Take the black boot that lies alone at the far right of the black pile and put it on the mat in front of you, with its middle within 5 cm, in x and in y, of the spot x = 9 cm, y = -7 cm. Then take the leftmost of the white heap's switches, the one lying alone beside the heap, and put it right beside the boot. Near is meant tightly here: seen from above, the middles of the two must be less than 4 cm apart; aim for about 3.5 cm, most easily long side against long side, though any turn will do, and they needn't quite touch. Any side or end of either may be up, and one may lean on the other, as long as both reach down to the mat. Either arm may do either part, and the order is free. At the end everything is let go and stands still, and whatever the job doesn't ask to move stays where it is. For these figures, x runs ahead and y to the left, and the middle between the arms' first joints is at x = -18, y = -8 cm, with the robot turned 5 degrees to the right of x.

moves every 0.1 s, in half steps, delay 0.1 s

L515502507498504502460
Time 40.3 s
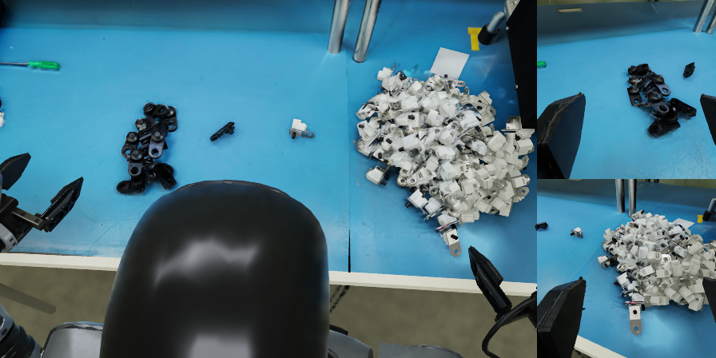C567 R571637290470528591595501531080e553645225 L435642316543526586590491457080e440651248

L529502516496506506460
L563506533491514515470
L590508547488520521489
L613514558484524523500
L621522561482526525500
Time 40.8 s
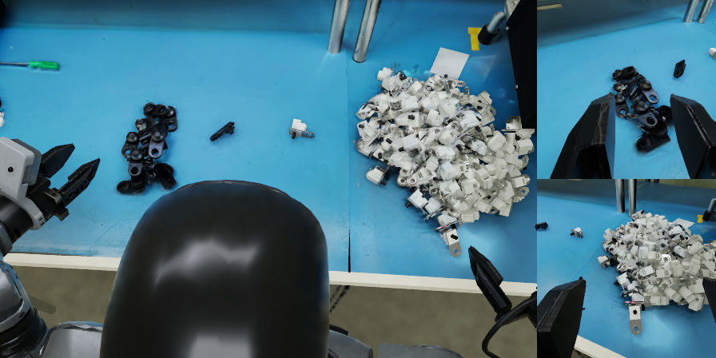C567 R571637290470528591595501531080e553645225 L449643324550535579585497448037e439650256

L623530561480526526500
L621538559478526528500
L612550556476524526500
L604558554478522528500
L582562546482518523500
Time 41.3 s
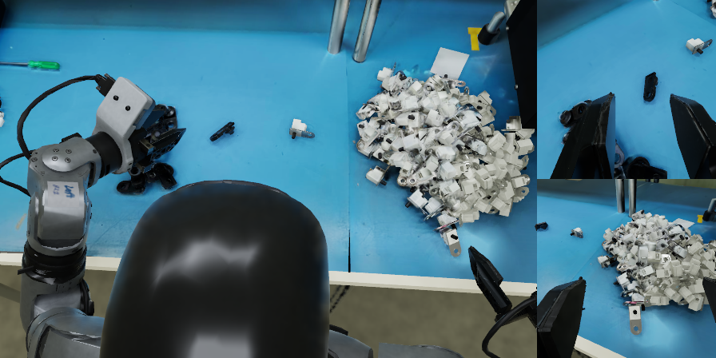C567 R571637290470528591595501531080e553645225 L473648336556552564574504433037e440646273

L565562537486516521500
L536546525491512515500
L522528520497508510500
L509508513
L505494512
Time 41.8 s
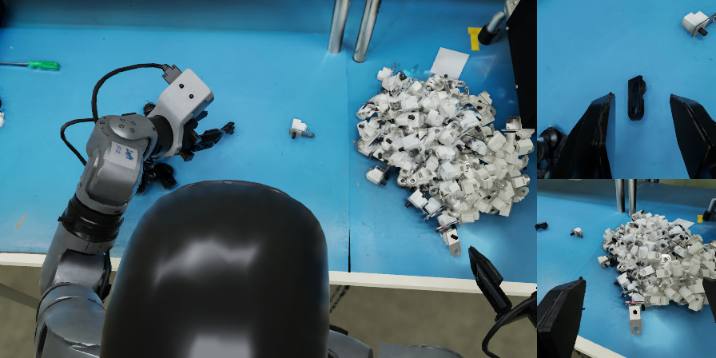C567 R571637290470528591595501531080e553645225 L484661341554566552566504425037e445644282

L503486510
L503484510506500498500
L503484510506500498500
L503484510506500498500
L503484510
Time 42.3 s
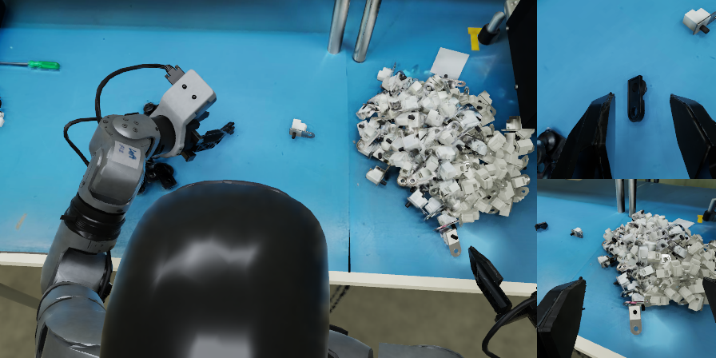C567 R571637290470528591595501531080e553645225 L484661342555566552566505425037e445644282

L503484510
L503484510
L503484510
L503484510
L503484510
L503484510
L505490512506500500500
L507502514506498500500
L509520515506498500500
L515534517506500500500
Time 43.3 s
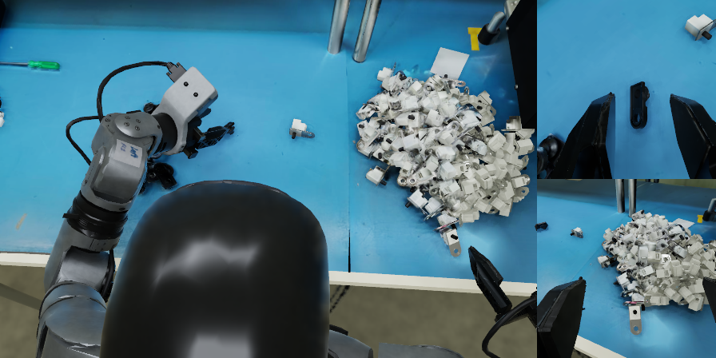C567 R571637290470528591595501531080e553645225 L485661343555564553566505425037e446644282

L513538515
L513536515
L509530511
L507526510
L504516506
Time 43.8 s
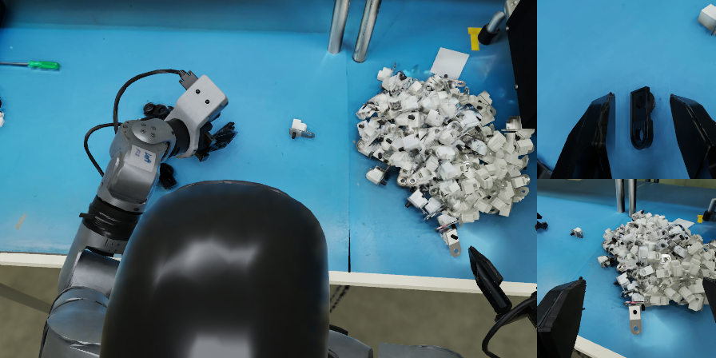C567 R571637290470528591595501531080e553645225 L487669346555564554566506425037e449647280

L506510504
L504504500502500500462
L504502500502500500462
L502498500502500500476
L502496500502500500486
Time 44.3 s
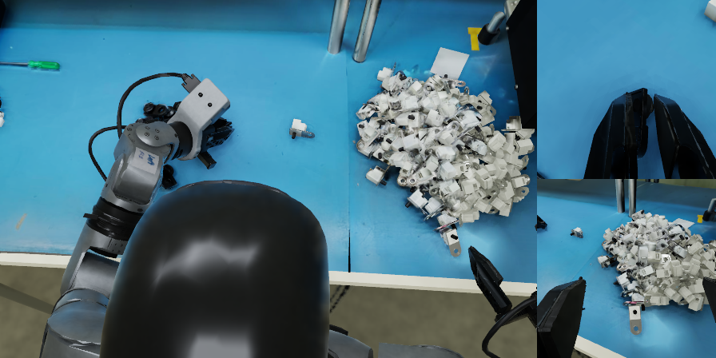C567 R571637290470528591595501531080e553645225 L488671346555563555567507426014e450647280

L502496500502500500486
L502496500502500500487
L502486500
L502476500
L504454494
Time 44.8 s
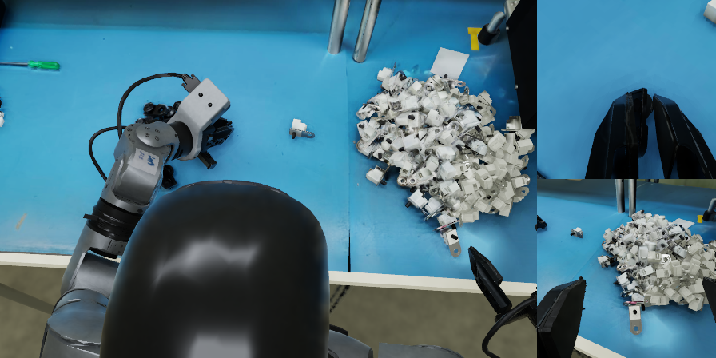C567 R571637290470528591595501531080e553645225 L488670346555563555567507426013e450647280

L505436492
L505442486
L505460484
L503480488
L502488496
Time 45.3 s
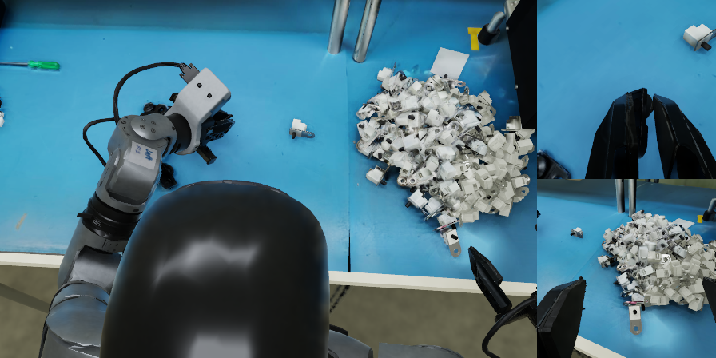C567 R571637290470528591595501531080e553645225 L489661344554563555567507426013e449645282

L502492500
L502492502
L502494502
L502494500
L502494500
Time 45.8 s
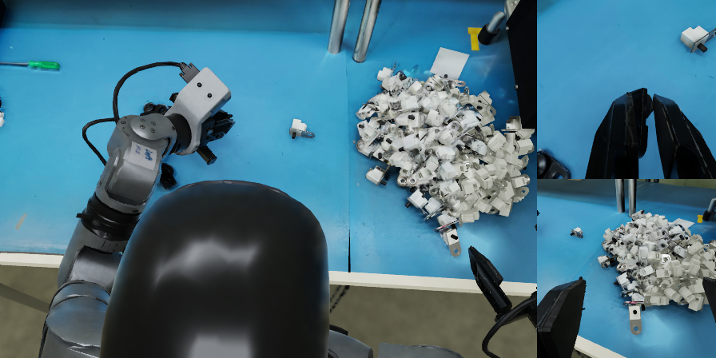C567 R571637290470528591595501531080e553645225 L489660344554563555567507426013e449645282

L502494500
L500496500
L500496500
L502494502
L502496500
L502496500
L500496500
L500496500
L509494487500504500490
L516492473
L530504442498508502490
Re505486482 L540518421498510500490
Re504484478 L541534425498510500490
R496498500 L534542439500508502490
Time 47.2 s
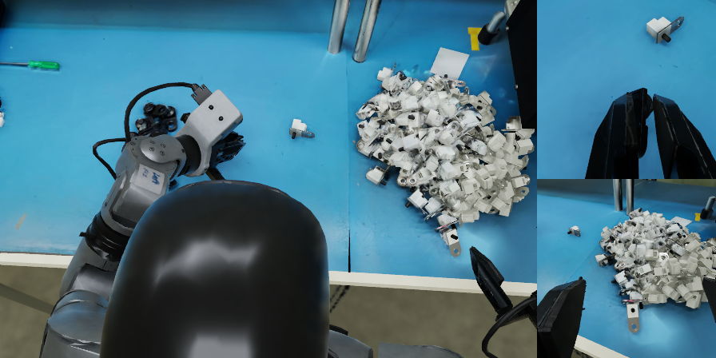C567 R571638290471530591595500530080e553644224 L494662334557564551563506423013e450648278

R496496502 L521546464502506502490
L516542479504506502490
R485500513498494498468 L510530493
R472502526496488494468 L508520495
R440506557491474489480e540490523 L506512498
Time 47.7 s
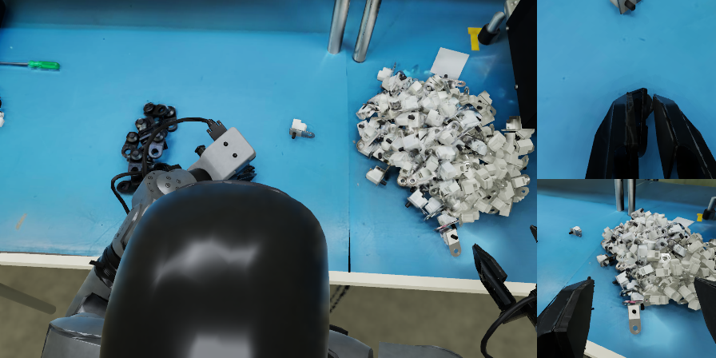C567 R570638291469529591595500532060e555642224 L497671327558564550561507421013e450653270

R418512580487464481500e560486548 L504510496
R395518598482454477500 L502510494496500500520
R387524605480452477500 L502510494496500500520
R389532602476454478500 L497498490496500500516
R391540600474454478500 L495482490500502498500
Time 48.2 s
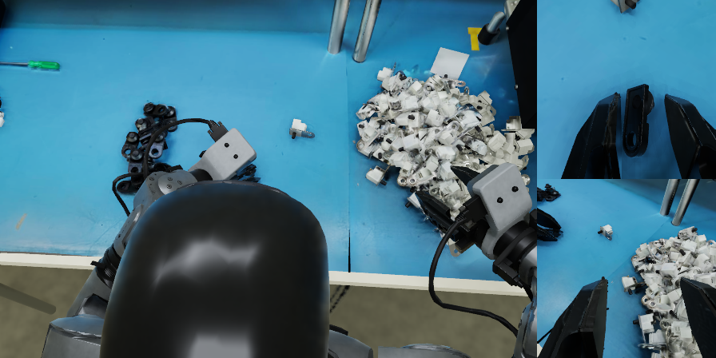C567 R551638311449542575579490560049e567639240 L497672327558564550561507421031e450653269

R395550600472456476500 L473456488502502496500
R397556598472456474500 L455436487505502492500
R403564593474458474500 L429428485505502490500
R408568589476458474500 L414432482507502487500
R425570572480464477500 L405444485507502489500
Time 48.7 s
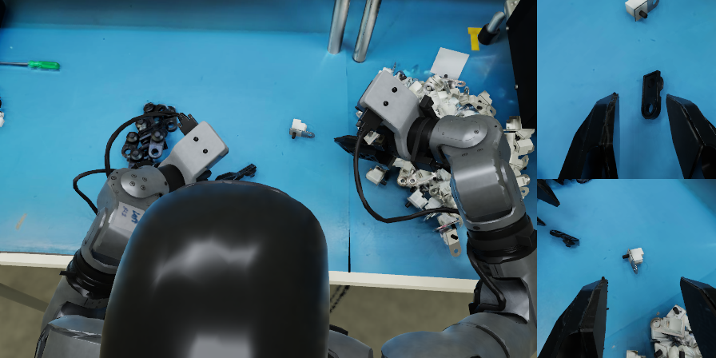C567 R524647336435563543548491587049e567630273 L485661325560561552561507421032e443650268

R444566558484470479500 L407446489509502489500
R471550536491480485500 L429458495507502491500
R486530523495486488500 L448472500506500494500
R497508514502492494500 L474486500
R495492512504494498500 L488496499
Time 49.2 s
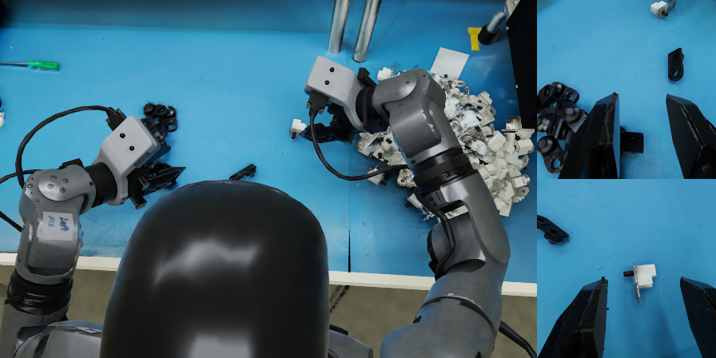C567 R517659342437573526534496594049e557627286 L471653324563555555561507421032e435647262

R495482510506498500500 L496500496
R493480511506498502500 L498502496
R493478511508498501500 L498502496
R493478511508498501500 L498502496
R493478511506498502500 L498502496
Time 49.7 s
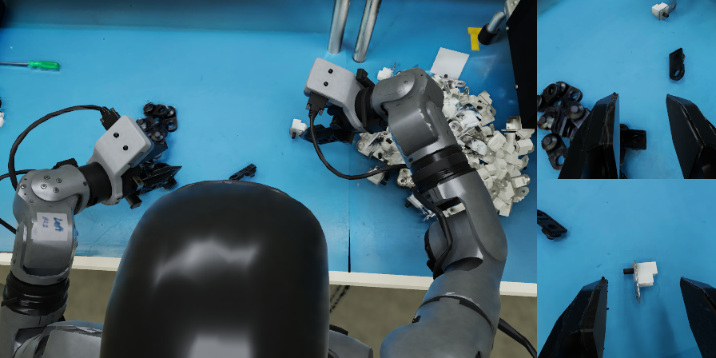C567 R517660342437574525533496594049e557627287 L470653324564554555561507421032e435647261

R493480511506498502500 L498504496
R495480510506498502500 L500504496
R495478510506498502500 L500504496
R495480510506500500500 L500502498
R495480510506500500500
R495480510506500500500 L500502496
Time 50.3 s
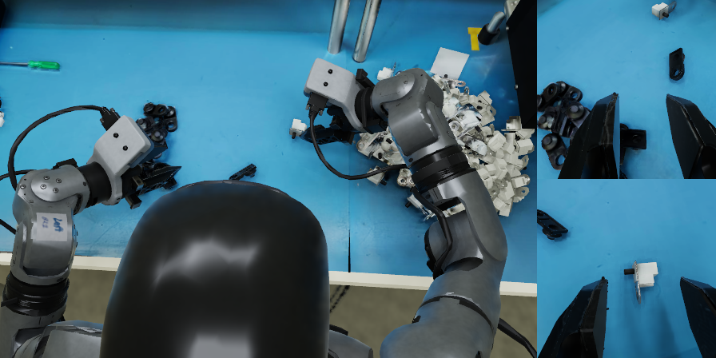C567 R517660342437574525533497594049e557627286 L470653324564554555561507421032e435647261

R493478511508498501500 L498504496
R493478511508498501500 L498502498
R489484515508498501500 L500502498
R487492517508498501500
R484506521510498501500 L500502496
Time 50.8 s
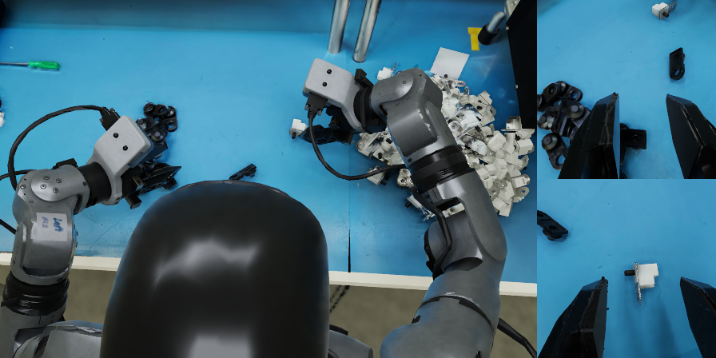C567 R516660342437574525533496594049e556627287 L470653324564554555561507421032e435647261

R480516526512498501500 L500502496
R480520524510498501500
R484520521508498501500
R487514517508498499500 L500502498
R489508515506498500500 L500502498
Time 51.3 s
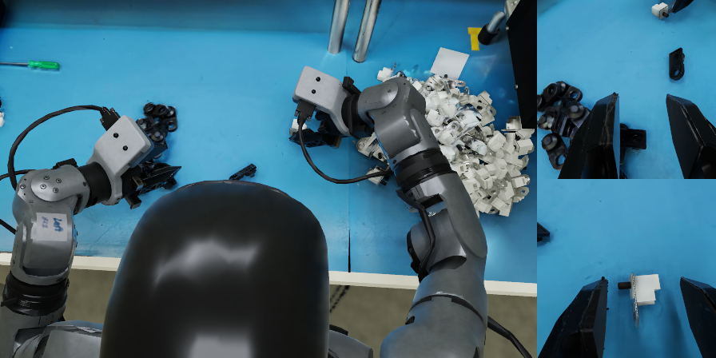C567 R513668345436572527532494594049e552629287 L470653324564554554561507421032e435647261

R491500513506500500500
R493496513
R491486513508498499460
R493486511506498500460
R493482511506498502465
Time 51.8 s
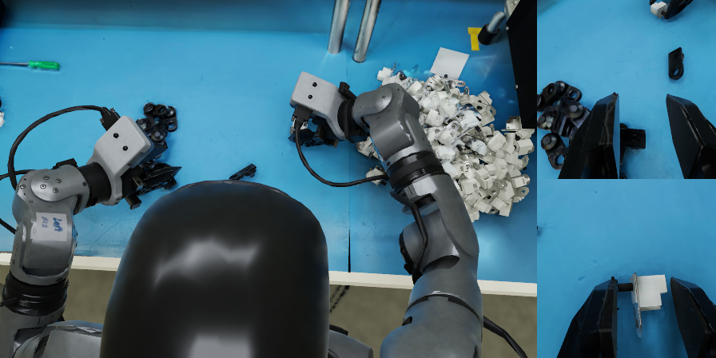C567 R513670345437573527533493594032e551630288 L470653324564554554561507421032e434647261

R493482511506498502469
R493482511506498502469
R493482511504498500469
R493472511
R493462509
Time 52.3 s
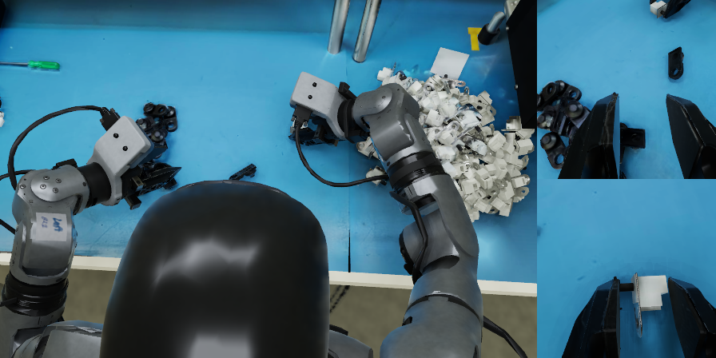C567 R513670345437573527533493594032e551630288 L470653324564554554561507421032e434646261

R488438505506498502490
R482418501508498501490
R480422499508498503490
R478436496506498504490
R480454501506498504490
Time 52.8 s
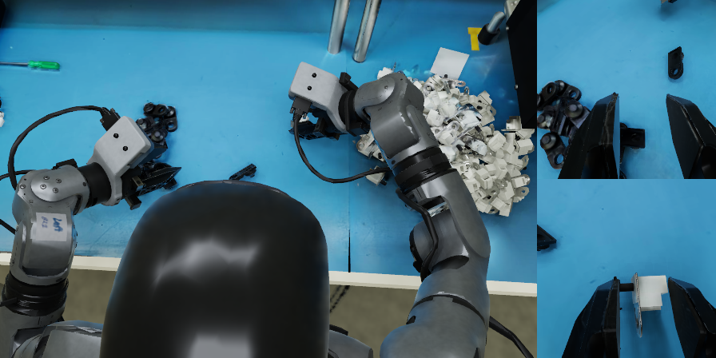C567 R512663344438574528533492594032e553628287 L470653324564554554561507421032e434646261

R486466505506498504490
R491474509506498504490
R491474509506498504490
R491474509506498504490
R491474509506498504490
R491474511506498504490
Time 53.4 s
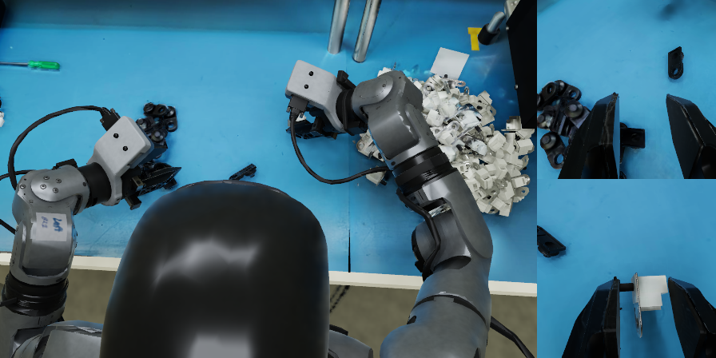C567 R512661343438574527533492594032e554628287 L470653324564554554561507421032e434646261

R491474511506498504490
R493480509504498504490
R494482506
R494482506
R494482506
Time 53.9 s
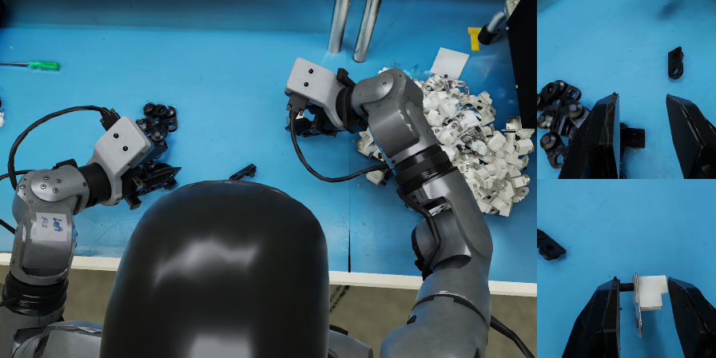C567 R511660343438573528532492594032e553628288 L470653324564554554561507421032e434646261

R494484506
R494484506
R494484506
R494484506
R494484506
R494486506
R496490504
R498494502
